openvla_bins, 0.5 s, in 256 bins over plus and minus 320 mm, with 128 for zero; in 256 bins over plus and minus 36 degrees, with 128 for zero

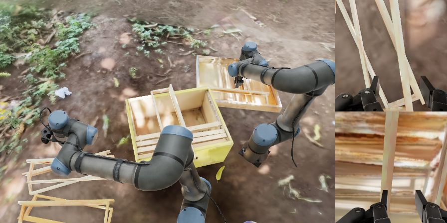R 461 -182 1691, -4 63 78, 0 78 -63, 39. L -484 189 1254, -17 52 84, 7 -84 54, 57. Camera 1349, 0 -61 -79

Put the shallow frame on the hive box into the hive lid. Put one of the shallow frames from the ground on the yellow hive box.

98 133 83 134 75 60 164 109 140 159 130 131 97 164
